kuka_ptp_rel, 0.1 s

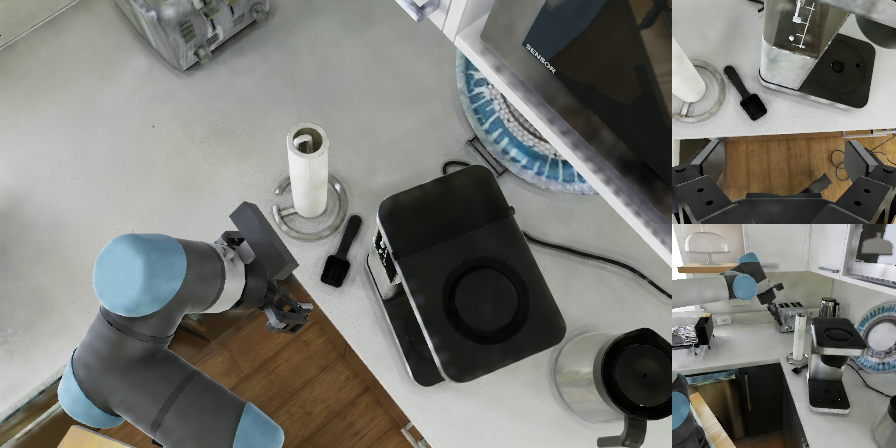R joints -192 -102 100 -109 -106 18, 484 -39 332, 27 -34 -90, -56 -81 14, 85. Camera 365 -153 1147, 26 9 -96, 34 -94 0

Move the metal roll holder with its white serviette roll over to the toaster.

PTP_REL {A1 1.77, A2 2.22, A3 0.00, A4 -5.63, A5 -2.87, A6 0.03}
